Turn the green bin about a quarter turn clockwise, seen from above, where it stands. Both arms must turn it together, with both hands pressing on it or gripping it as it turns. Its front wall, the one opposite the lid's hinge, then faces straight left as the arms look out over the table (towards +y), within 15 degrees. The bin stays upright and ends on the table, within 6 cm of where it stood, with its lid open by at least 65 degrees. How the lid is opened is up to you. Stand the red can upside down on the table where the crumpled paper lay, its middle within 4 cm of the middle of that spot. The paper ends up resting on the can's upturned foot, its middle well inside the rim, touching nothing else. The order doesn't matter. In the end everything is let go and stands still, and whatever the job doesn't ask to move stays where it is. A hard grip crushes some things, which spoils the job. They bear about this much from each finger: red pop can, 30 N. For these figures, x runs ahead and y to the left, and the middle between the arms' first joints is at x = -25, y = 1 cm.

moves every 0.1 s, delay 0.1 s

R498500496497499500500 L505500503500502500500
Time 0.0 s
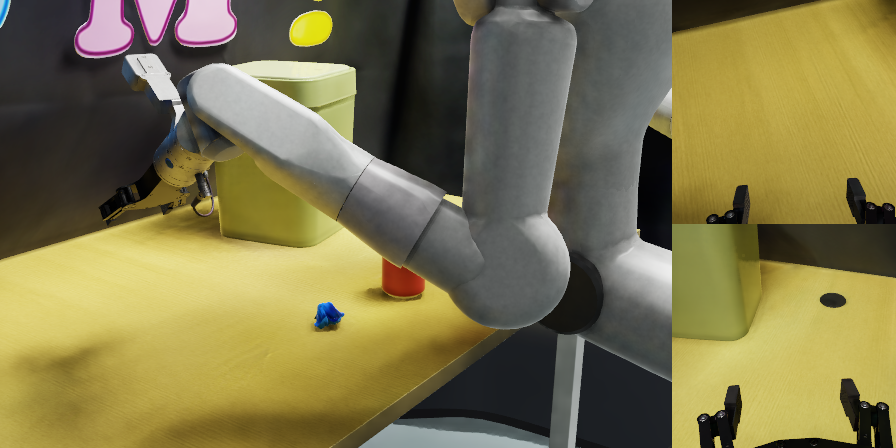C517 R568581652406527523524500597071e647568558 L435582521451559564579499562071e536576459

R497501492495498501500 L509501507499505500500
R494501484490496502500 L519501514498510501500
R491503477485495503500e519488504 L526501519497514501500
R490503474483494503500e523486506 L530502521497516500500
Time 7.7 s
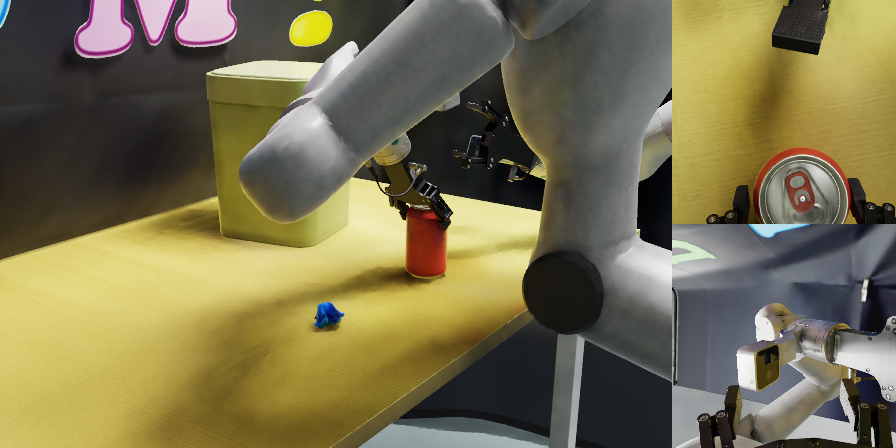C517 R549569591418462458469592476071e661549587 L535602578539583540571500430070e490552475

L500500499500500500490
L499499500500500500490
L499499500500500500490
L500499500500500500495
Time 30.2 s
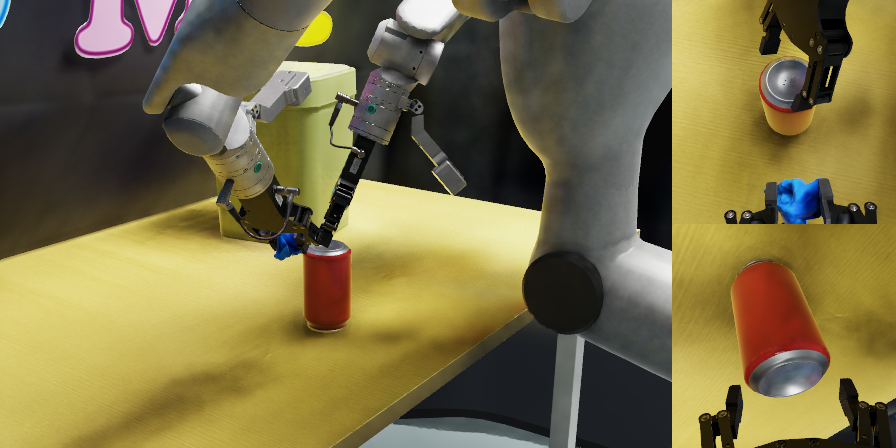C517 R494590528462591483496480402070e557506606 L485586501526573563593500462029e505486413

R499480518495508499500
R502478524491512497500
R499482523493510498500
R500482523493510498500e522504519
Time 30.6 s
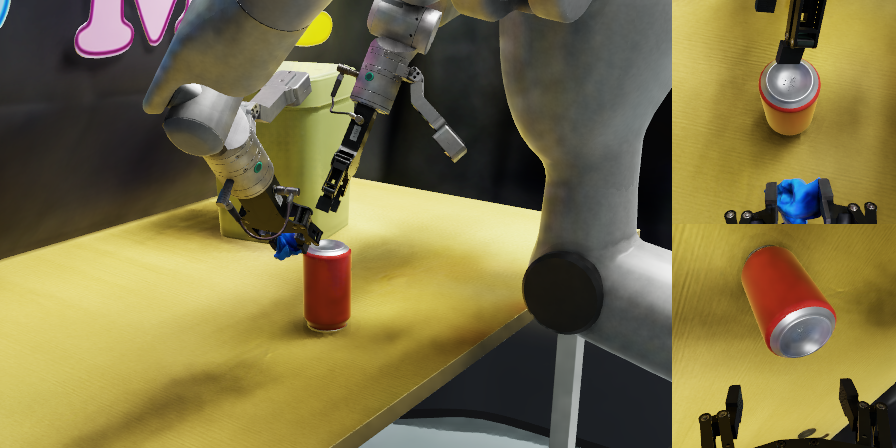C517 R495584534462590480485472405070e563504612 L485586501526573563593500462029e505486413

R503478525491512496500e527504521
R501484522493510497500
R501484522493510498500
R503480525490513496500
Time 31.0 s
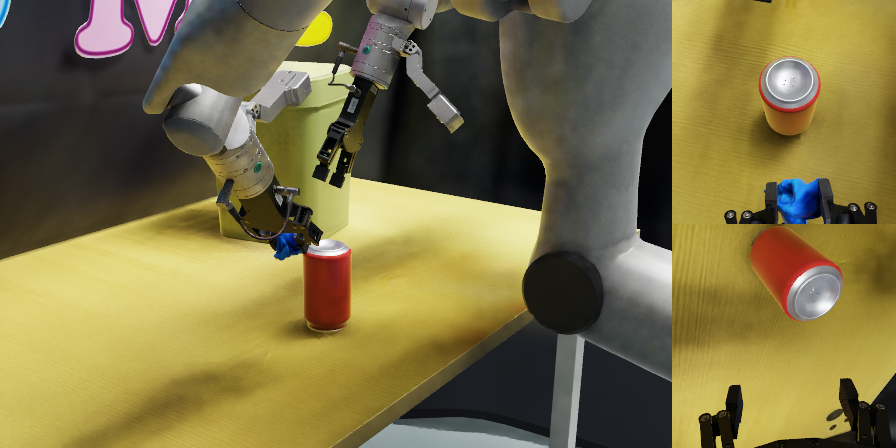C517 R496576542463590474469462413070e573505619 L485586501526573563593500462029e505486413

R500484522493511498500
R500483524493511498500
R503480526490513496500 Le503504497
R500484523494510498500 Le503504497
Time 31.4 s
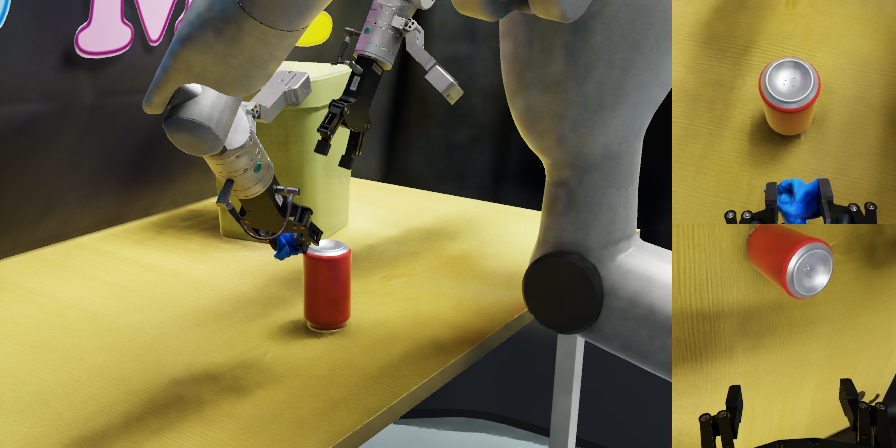C517 R497570550464588469455455423070e580504624 L485587501526573563593499462029e505486413

R500485524494510498500
R502481527490513496500
R499485523494510498500
R500486524494511498500 L500499501
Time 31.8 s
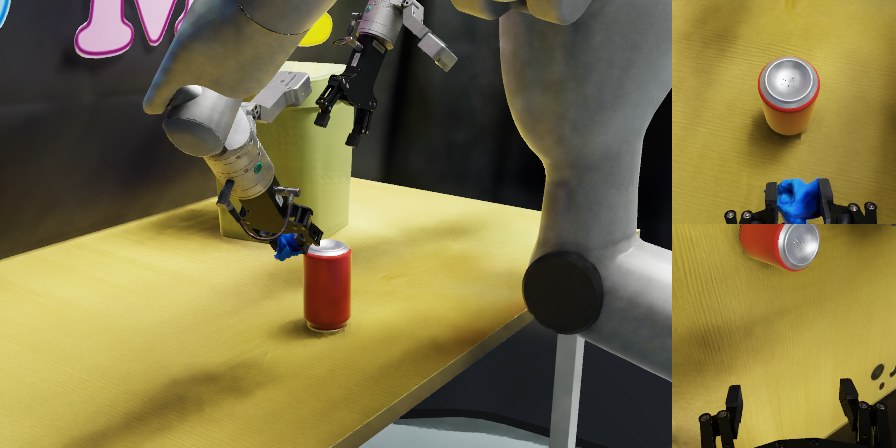C517 R498563560462586465441449438070e590504627 L485586501526573563593500462029e505487412

R502482527490513496500
R501479536489516496500 L505501508
R501480536489517496500 L508501515
R502481535489517495500 L512500527
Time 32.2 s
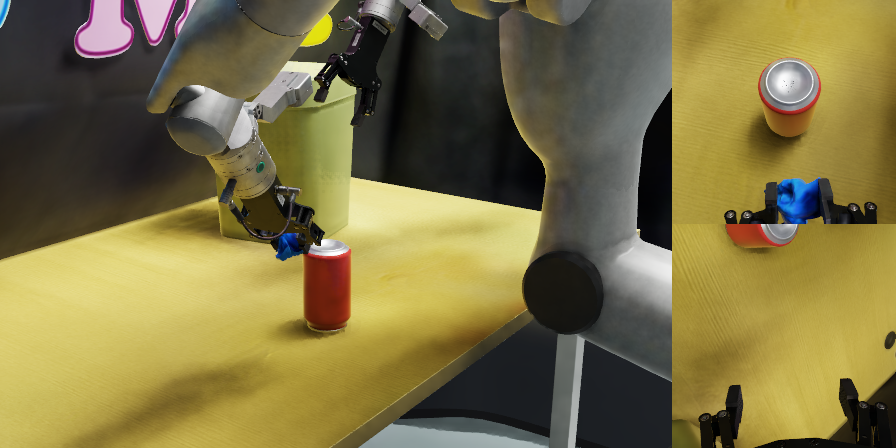C517 R499557568461583460429445456070e597504629 L486587503526574563593499463029e505489412

R502482534489516495500 L513500533
R501489523494510498500 L510499524
R501490523494510498500 L510499524
R502488526491513496500 L511501529
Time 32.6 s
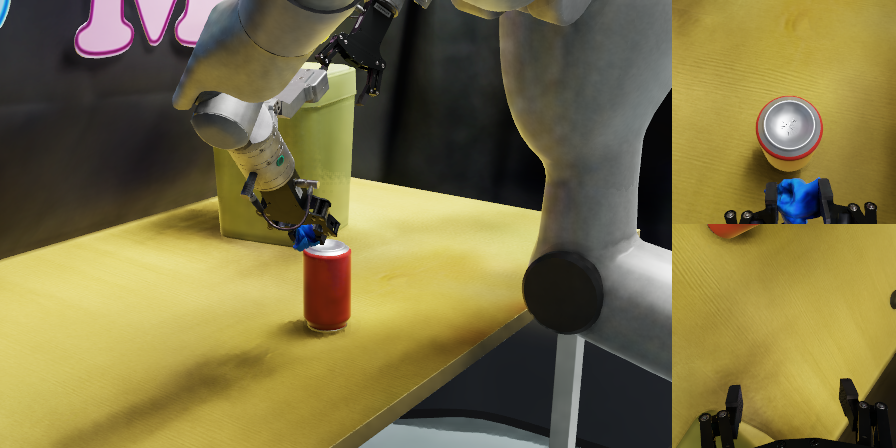C517 R500551579458579456419445479070e606503630 L491588514526574562593499463029e502497412

R501491523494510497500 L511498524
R502492523493510497500 L507497519
R503489527490513496500 L506500519
R502489536489516495500 L506498516
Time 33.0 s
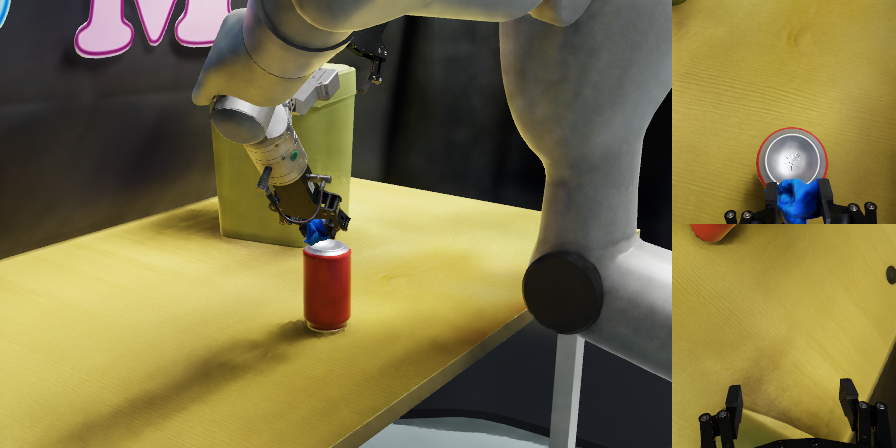C517 R501547587455576454415448497070e609503631 L494588521526574562593499463029e501504413

R503490536488516495500 L503498508
R503491535488516495500 L500499502
R503492536489517495500
R503493535489516495500
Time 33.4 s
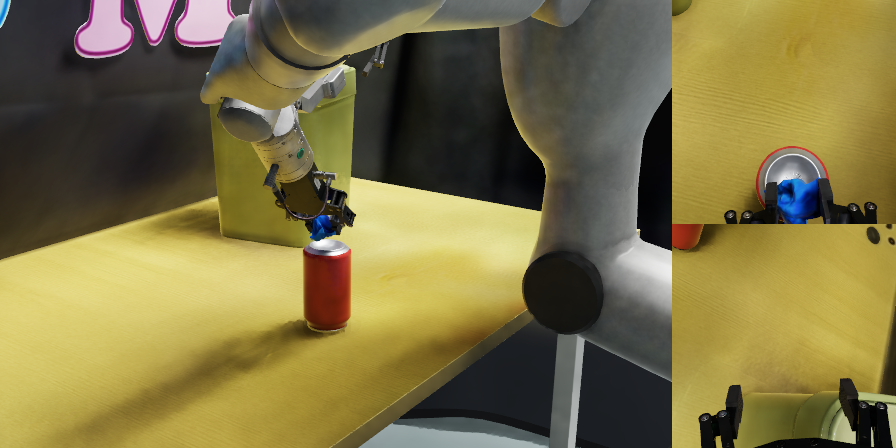C517 R501542600450572452414456524070e615504631 L496588524526573563593499462029e500507414

R504494535488516495500
R503495536488516495500
R503496536488516495500
R503496536488516495500
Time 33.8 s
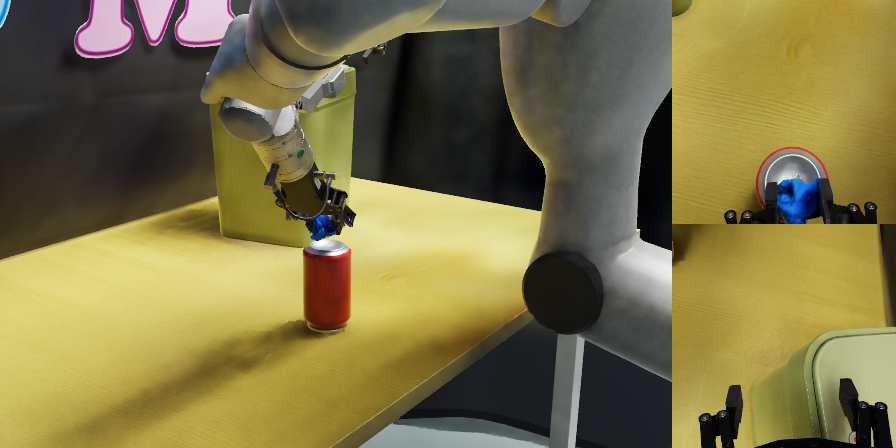C517 R502539615443566452421470553070e618504630 L496588524526573563593499462029e500507414

R504497536489516495500
R504497535489515495500
R503498531490513495500
R502499522493510497500
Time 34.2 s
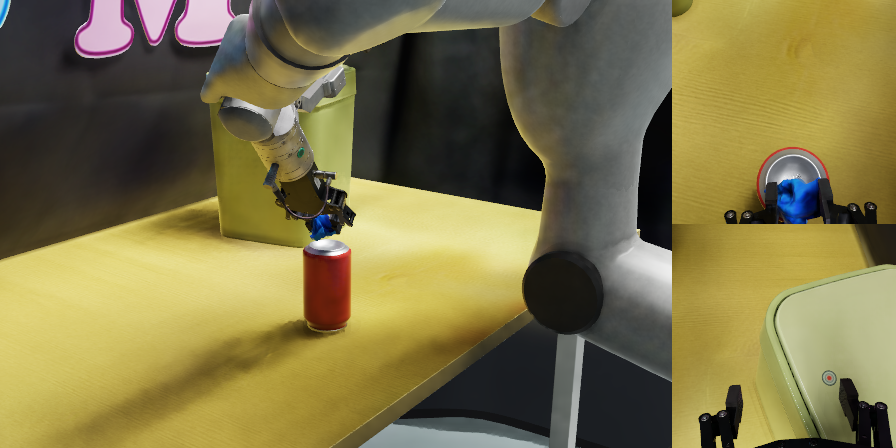C517 R504538629438563454432485572070e620505630 L496588524526573563593499462029e500507414

R502499517494508498500
R502499516494507498500
R502499516495506498500
R501500512496505498500e500495500
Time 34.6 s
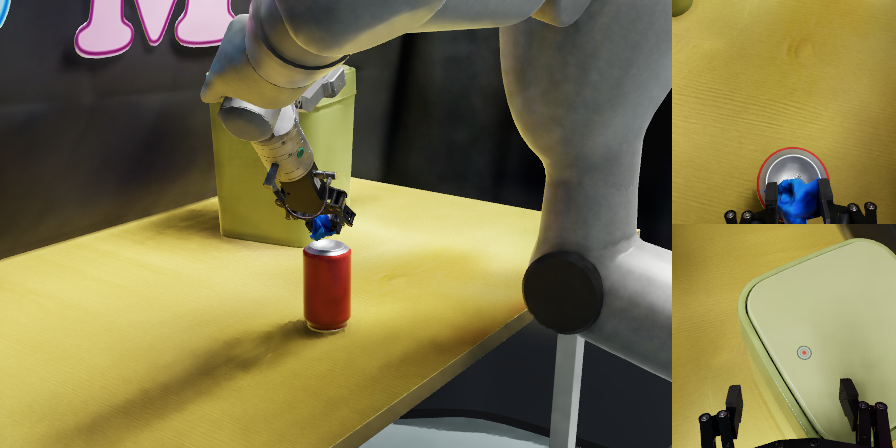C517 R504537635435562456440493580070e620504630 L496588524526573563593499462029e500507414

R501500509497504498500e500494500
R501499508499503499500
R501498506498503500500
R501500506498503499500
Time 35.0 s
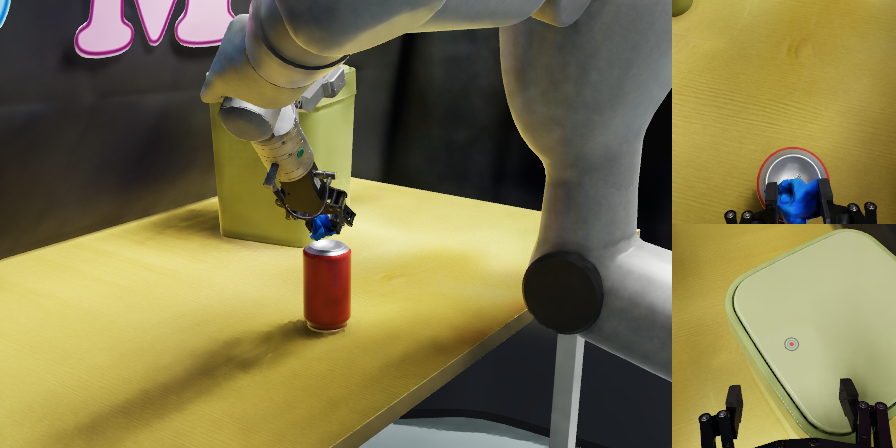C517 R504537637434561456443497582070e620503630 L496588524526573563593499462029e500507414

R502500508498503499500
R501500508498503499500
R501500504
hold
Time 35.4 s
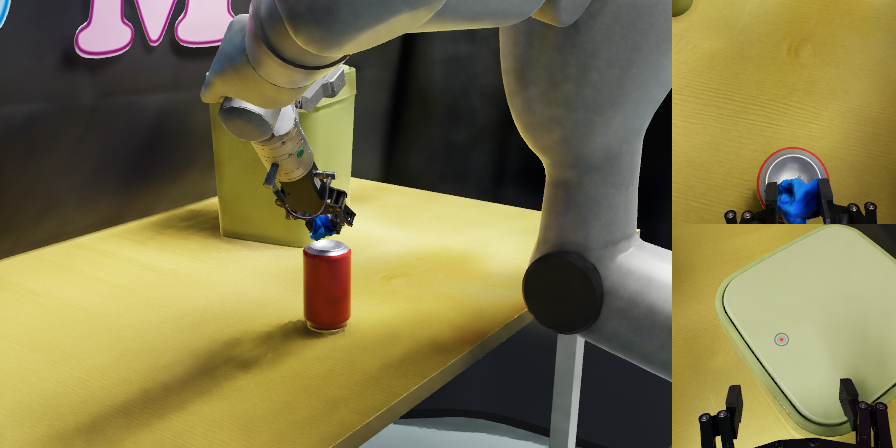C517 R504537640433561458447500585070e620503630 L496588524526573563593499462029e500508414

hold
hold
L501505506
L502510512
L502510510
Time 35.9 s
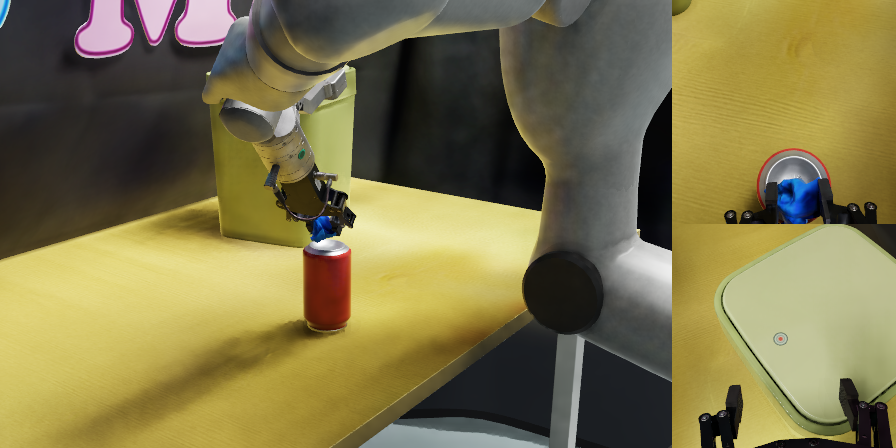C517 R504537640433561458447500585070e620503630 L496589526526573563592500462029e499510414

L501508504
L500505500500500500526
L500503500500500500526
L500502499500500499519
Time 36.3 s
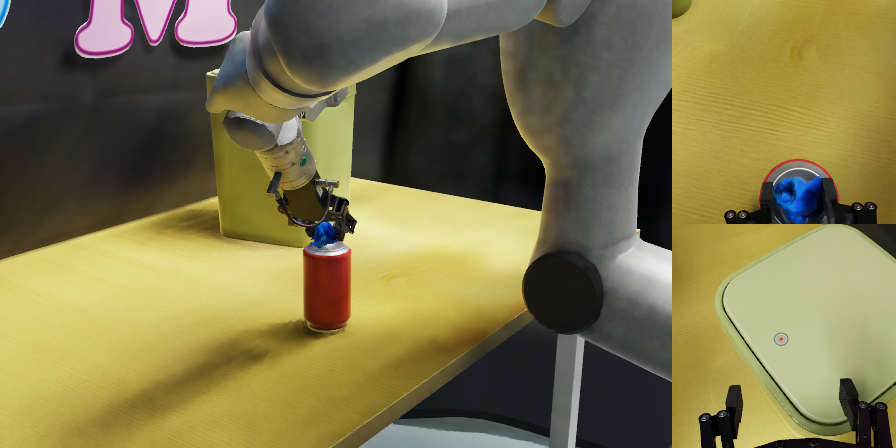C517 R504537640433561458447500585070e620503630 L496591528526573563592501462050e499513415

hold
hold
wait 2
R497503494501498499496 L500494498
R494506487501496498500 L499488497
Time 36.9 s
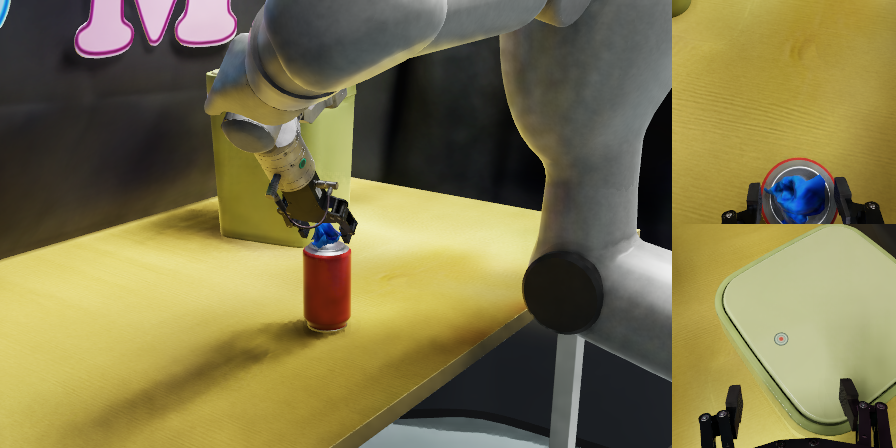C517 R504537640433561458446500584069e619503630 L496591527527573563593499462053e499512415

R489511476502493497500 L497478495500500501517
R486514470503491496500 L496470494500500501517
R487513472503491496500 L496472494500500502512
R488512475502492496500 L495471503502499501500
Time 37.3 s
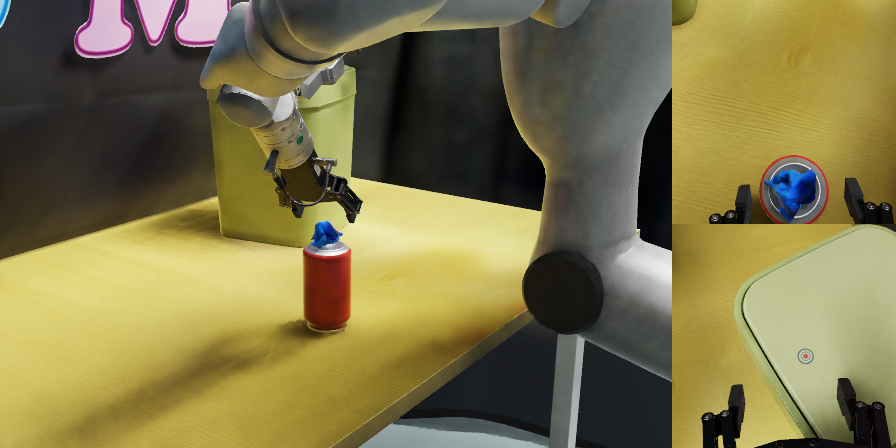C517 R500542630441566453438500578067e614503631 L495581525526573563593499463070e500506413

R489513477502493497500 L494467511504498500500
R491510483502495498500 L494473511504498501500
R495509491501497499500 L492481518506496501500
R498509496e496495500 L490484527508494499500
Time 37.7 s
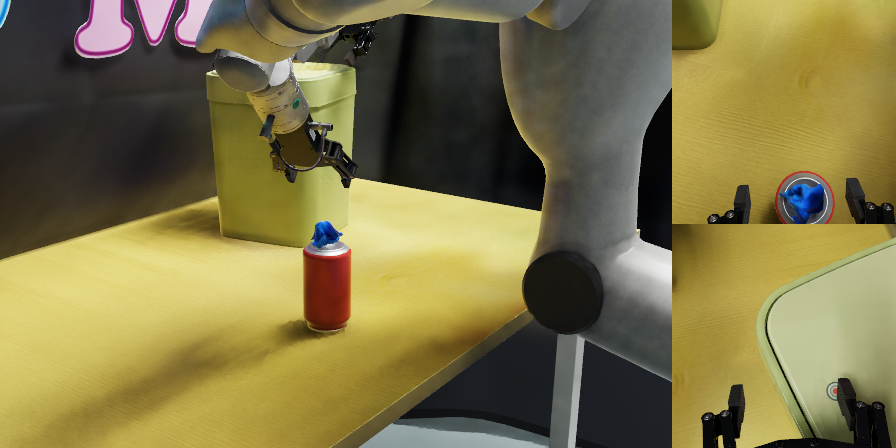C517 R497546623446568450432500573067e609503631 L493571530523569569594501467070e500504413

R499511498e498495500 L490483533509494498500
R499508500 L489484534510494499500
R499505500 L489484535511494499500
R500507500 L489485534510493499500
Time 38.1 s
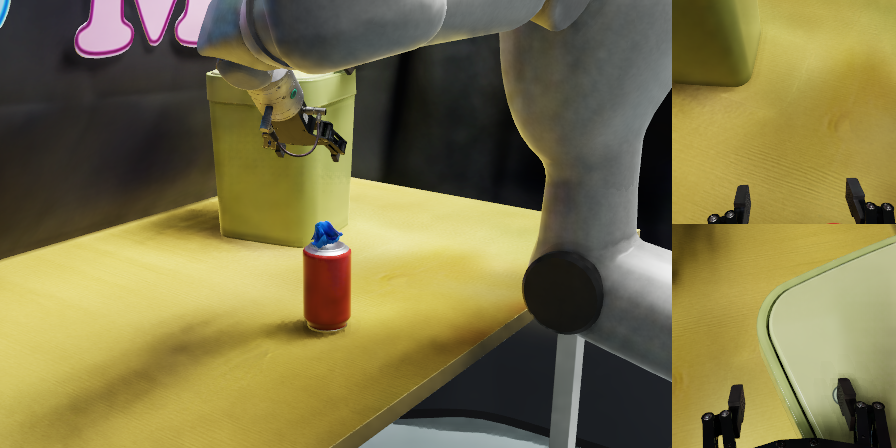C517 R496549623446568450432500573067e608502631 L489565543519558579597503475070e498513416

R500507500 L492490522507495499500
R501504499 L493489523507496499500
R502502499 L490487529508494499500
R502501499 L490485534510494499500
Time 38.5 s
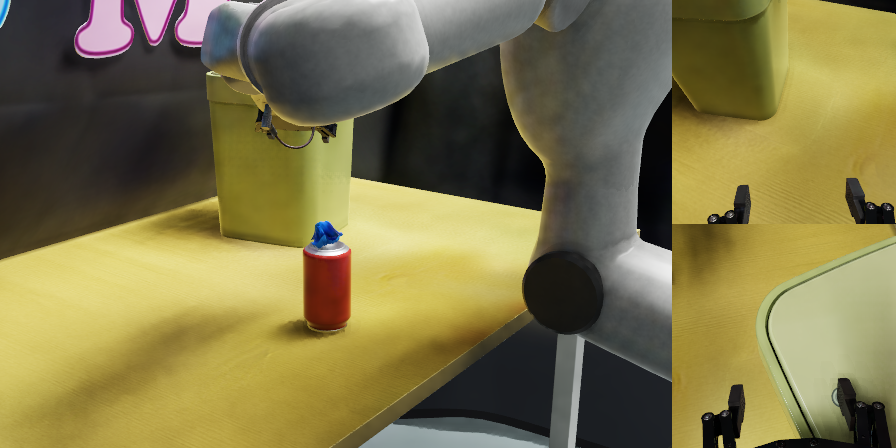C517 R496549623446568450432500573067e608503631 L486562552513550585598503483070e496521419

R502501499 L493490522507496499500e499526512
R507496500501500498500 L493490522507496499500e500527514
R512491500e511489500 L490488528509494499500
R514487500502502499500e515487500 L489486534510493498500
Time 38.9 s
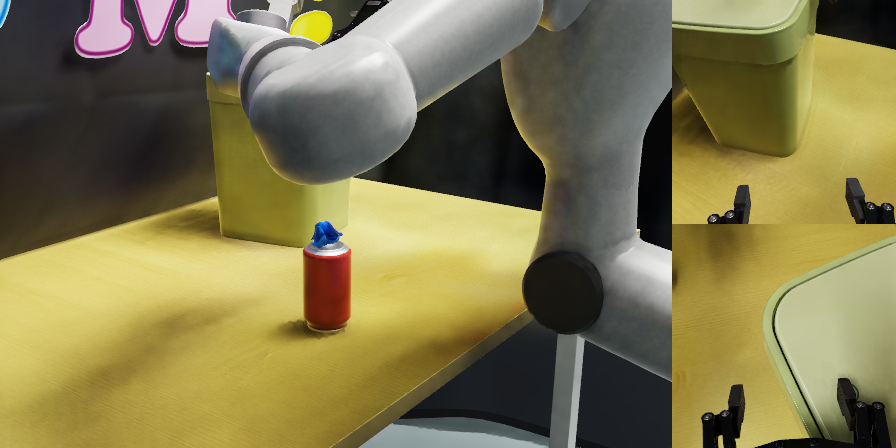C517 R498548622447569450432501573067e610502631 L482557563508540591599503490070e495532426

R510491501 L494490522507496499500
R514492502502502499500 L495491520506497499500
R518494503502502497500 L492491521506496499500
R519493503502503497500 L494490522506496499500
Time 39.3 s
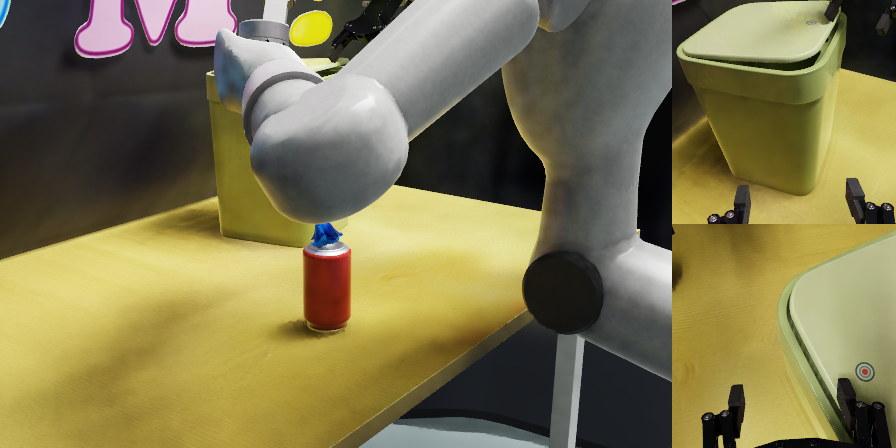C517 R504545622448571453434501575067e615499630 L479553573502530595600502497070e494541433

R515493502502503498500 L495492517505496499500
R512494502 L496494514504497499500
R508496502 L497496510503498500500
R507497502501501499500 L497496508503499500500
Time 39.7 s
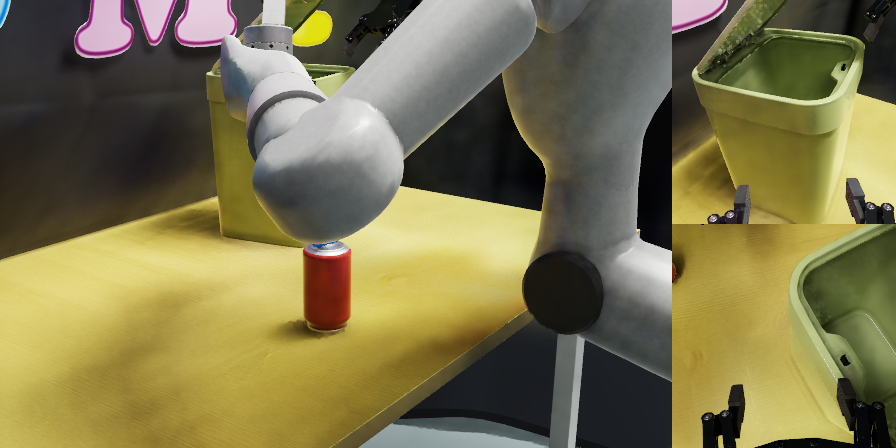C517 R509543623448573456436501577067e621498630 L477551580497524597600501502070e494546438

R506498501 L497497507
R506497501501501499500 L497497506502499500500
R506498501 L498497506502498500500
R505498501501501500500 L498497506
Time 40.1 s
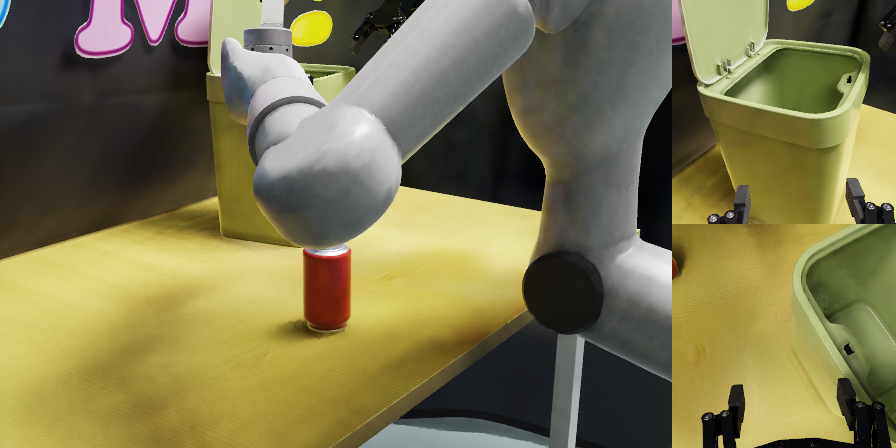C517 R512542623449575457437501578067e623497629 L476549583496521598600501504070e494548441

R506498501e506493498 L498498506502499500500
R504498501501501499500e504492498 L498498504e503506505
R501497502 L499500502
R499498501
